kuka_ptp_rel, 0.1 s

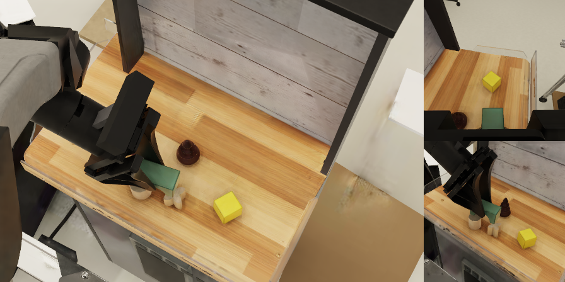R joints 26 109 74 -74 53 113, 309 26 59, 17 -80 -57, -98 -21 0, 28. Camera 82 -197 841, 36 21 -91, 50 -87 0

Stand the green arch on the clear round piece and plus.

PTP_REL {A1 0.00, A2 -0.05, A3 -0.16, A4 0.08, A5 0.00, A6 0.02}
GRIP(16.9)
